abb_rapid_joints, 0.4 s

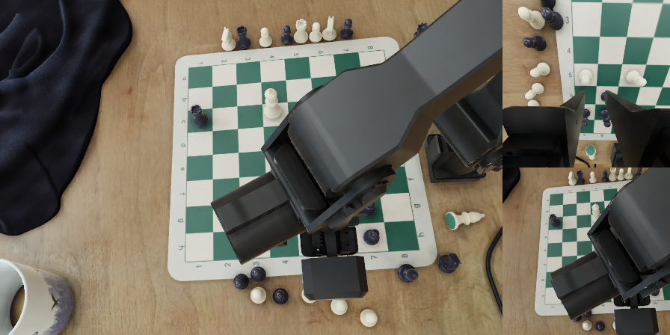R joints 26 79 45 -57 0 25, 183 91 57, 0 0 -100, 2 -100 0, 25. Camera 221 204 563, 9 -35 -93, -99 1 -10
MoveAbsJ [26.4,78.6,45.1,-56.6,0.1,25.0], vmax, fine, tool0;
g_MoveTo 25.0;

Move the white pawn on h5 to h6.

MoveAbsJ [28.1,82.8,47.9,-55.2,0.1,26.6], vmax, fine, tool0;
